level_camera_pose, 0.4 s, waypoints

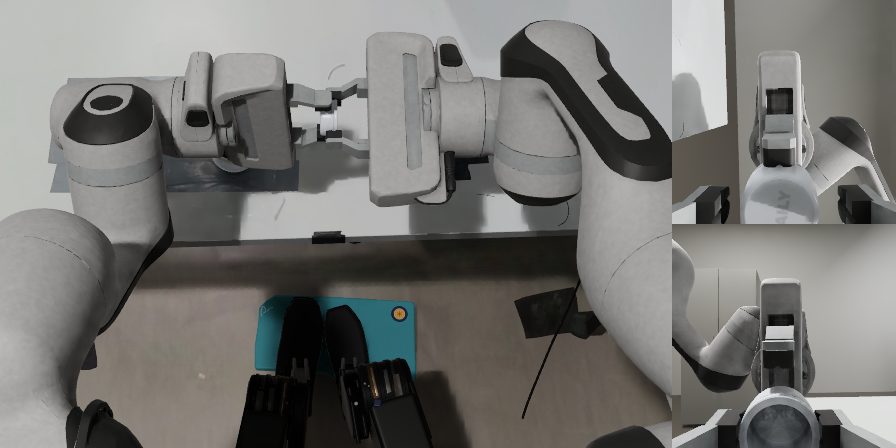R -1 853 466, -100 0 -1, -1 1 100, 39. L -15 851 465, 100 -1 -1, -1 -100 -1, 60. Camera 1127, 0 93 37, 100 0 0
R500713366400500499499501600039 L496713366600499499499400499060

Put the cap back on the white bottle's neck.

R500713367400500499499500600034 L497713366600500501500400500035
